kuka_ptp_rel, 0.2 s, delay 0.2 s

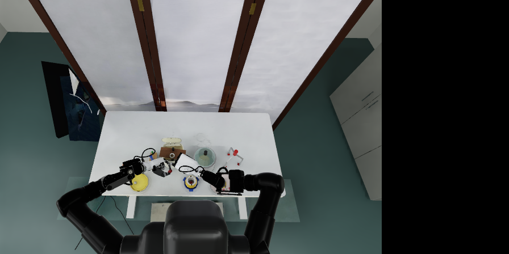R joints 91 -24 -21 102 -108 -24 -25, 375 55 207, -6 58 -82, 43 75 50, 25, tips -53 128 177, -58 176 195, -58 128 143, -77 133 132, -96 140 122. L joints -75 50 -3 -101 32 -11 23, 360 89 173, -32 -82 -47, 92 -16 -35, 15, tips 38 119 197, 41 171 209, 43 126 150, 64 130 145, 85 133 139. Camera 22 -6 1269, 49 -1 -87, 0 -100 1

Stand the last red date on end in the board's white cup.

R: PTP_REL {A1 -1.03, A2 3.17, A3 0.01, A4 -1.51, A5 -0.69, A6 0.23, A7 -2.02}
R: GRIP(31.2)
L: PTP_REL {A1 0.04, A2 0.03, A3 0.02, A4 -0.08, A5 0.02, A6 0.07, A7 -0.01}
L: GRIP(0.0)
